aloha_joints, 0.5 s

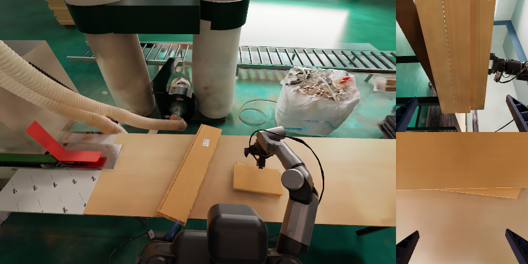R joints 66 -170 -65 -48 53 -70 -69, 564 -261 104, 17 -1 -98, 11 99 1, 101. L joints 59 48 -18 -125 6 -45 -3, 172 181 27, 86 -51 0, 0 0 100, 101. Camera -48 62 1046, 65 4 -76, 4 -100 -1
[1.038, 0.845, -0.312, -2.179, 0.108, -0.781, -0.054, 0.99, 1.144, -2.960, -1.128, -0.830, 0.932, -1.226, -1.210, 0.99]

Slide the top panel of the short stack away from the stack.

[0.979, 0.822, -0.328, -2.222, 0.109, -0.679, -0.054, 0.82, 1.174, -2.932, -1.106, -0.939, 0.957, -1.129, -1.155, 1.00]
